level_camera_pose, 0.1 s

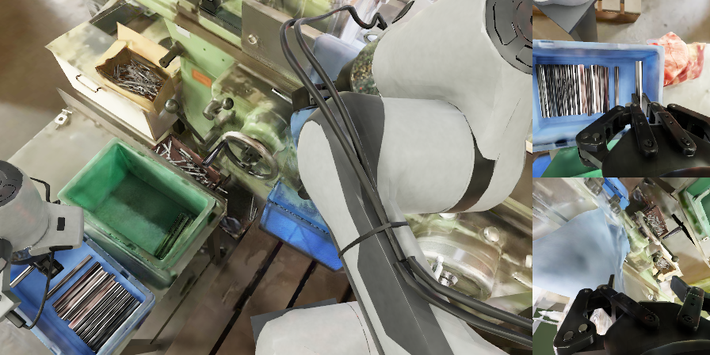R 146 447 344, -12 88 46, -97 -2 -22, 87. L -362 718 136, -26 96 -6, -78 -17 61, 12. Camera 848, 10 90 42, 99 -11 0
R537612336488588546403498478087 L410680284474596494422483561012

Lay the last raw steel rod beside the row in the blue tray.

R537612336488588546403498478088 L410679285474596494422483560000
